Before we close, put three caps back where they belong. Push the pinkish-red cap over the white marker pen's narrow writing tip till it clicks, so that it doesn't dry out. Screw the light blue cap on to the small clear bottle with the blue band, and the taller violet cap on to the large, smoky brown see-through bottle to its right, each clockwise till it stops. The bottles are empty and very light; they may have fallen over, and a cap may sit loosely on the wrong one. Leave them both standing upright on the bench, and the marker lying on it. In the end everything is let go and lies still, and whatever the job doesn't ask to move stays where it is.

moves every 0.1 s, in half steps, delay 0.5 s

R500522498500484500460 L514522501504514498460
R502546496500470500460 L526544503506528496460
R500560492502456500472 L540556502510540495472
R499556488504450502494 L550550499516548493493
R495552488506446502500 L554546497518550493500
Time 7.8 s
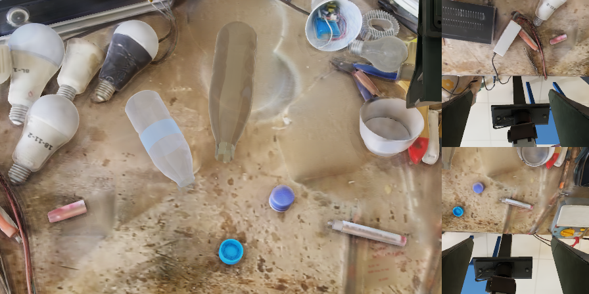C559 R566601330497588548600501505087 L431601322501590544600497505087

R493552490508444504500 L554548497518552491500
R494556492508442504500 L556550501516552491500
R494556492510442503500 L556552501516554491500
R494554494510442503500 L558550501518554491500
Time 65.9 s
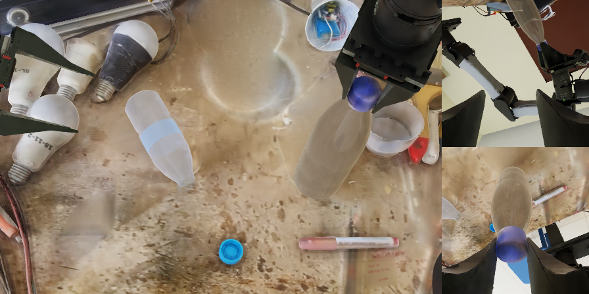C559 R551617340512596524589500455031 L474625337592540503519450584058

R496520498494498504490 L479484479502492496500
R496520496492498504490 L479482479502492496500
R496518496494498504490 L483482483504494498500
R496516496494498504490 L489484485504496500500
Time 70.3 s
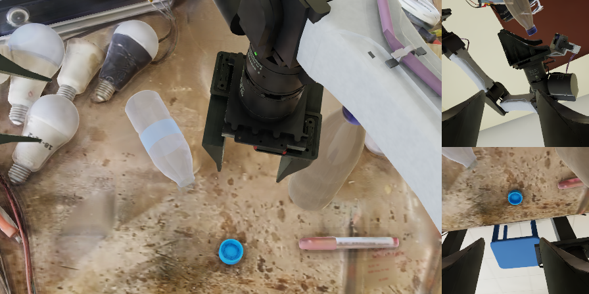C559 R521636324501599513599500487062 L467622333593535509511450586058

R497536478494486500500
R501538476492486500500
R501534478492488498500
R499528482494490500500
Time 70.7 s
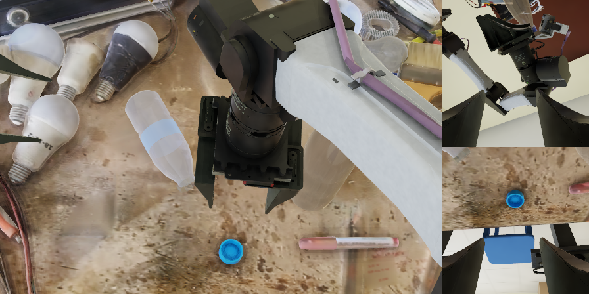C559 R521649319500600505600500496062 L467622333593535509511450586058

R499524484494492500500
R499520484494492500500
R499518486494492500500
R499520486494492500500
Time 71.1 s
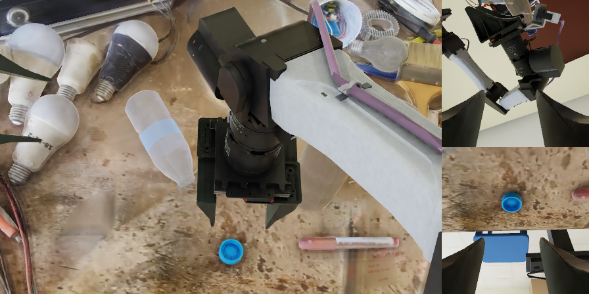C559 R522654318500600503600500501062 L467622333593535509511450586058

R499520486494494498500
R499514486496496498500
R499508488
R498502492
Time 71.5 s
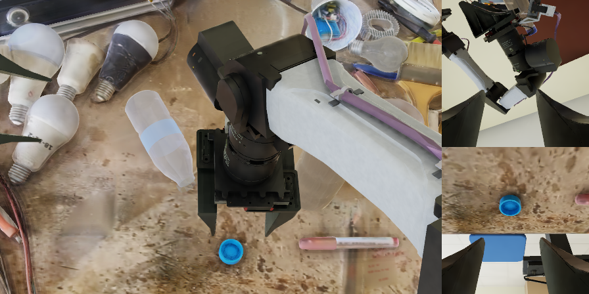C559 R522658317500600502600500504062 L467622333593535509511450586058

R498500492
R498500494
R498502492
R498500494
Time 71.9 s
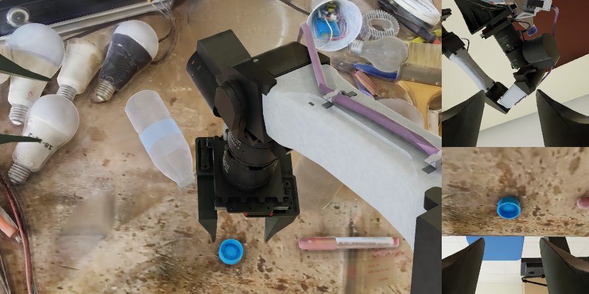C559 R523660316501600500600499505062 L467622333593535509511450586058

R498500496
hold
hold
hold
R494518502
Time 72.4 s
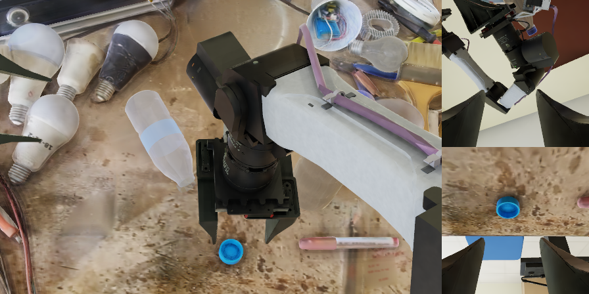C559 R523660315501600499600499505062 L467622333593535509511450586058

R492534502
R494532500
R498536496
R498534500
R498536500
R500526498
